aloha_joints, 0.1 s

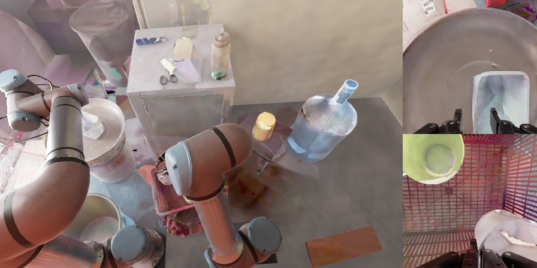R joints 116 -60 135 -179 -85 15, 368 123 125, 20 18 -96, -22 97 14, 4. L joints 112 -85 96 -108 -96 137, 473 528 457, 14 -6 -99, 90 -41 16, 41. Camera -101 -24 1202, 55 -1 -83, -5 -100 -2
[1.955, -1.480, 1.683, -1.892, -1.679, 2.385, 0.47, 2.021, -1.054, 2.349, -3.124, -1.490, 0.262, 0.04]

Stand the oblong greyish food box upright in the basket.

[1.946, -1.452, 1.736, -1.972, -1.677, 2.372, 0.46, 2.019, -0.881, 2.336, -3.283, -1.490, 0.261, 0.00]
